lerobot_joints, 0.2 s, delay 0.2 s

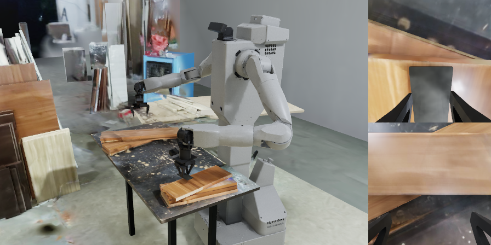R joints -3 -63 10 86 -6 -6 77, 505 -474 160, 9 52 -85, 98 -19 0, 89. L joints 9 54 -26 -105 -35 49 85, 467 343 110, 1 -1 -100, -93 -37 -1, 41. Camera 965 1701 912, -32 -88 -34, -94 34 0
{"right_j1.pos": -3.4, "right_j2.pos": -62.6, "right_j3.pos": 10.1, "right_j4.pos": 85.8, "right_j5.pos": -5.7, "right_j6.pos": -6.0, "right_j7.pos": 77.4, "right_grip.pos": 99, "left_j1.pos": 9.5, "left_j2.pos": 53.7, "left_j3.pos": -26.2, "left_j4.pos": -105.5, "left_j5.pos": -35.3, "left_j6.pos": 49.5, "left_j7.pos": 85.5, "left_grip.pos": 46}

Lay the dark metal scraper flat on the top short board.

{"right_j1.pos": -3.4, "right_j2.pos": -62.6, "right_j3.pos": 10.1, "right_j4.pos": 85.8, "right_j5.pos": -5.7, "right_j6.pos": -6.0, "right_j7.pos": 77.4, "right_grip.pos": 99, "left_j1.pos": 2.6, "left_j2.pos": 55.9, "left_j3.pos": -22.1, "left_j4.pos": -106.6, "left_j5.pos": -32.5, "left_j6.pos": 47.4, "left_j7.pos": 81.3, "left_grip.pos": 37}
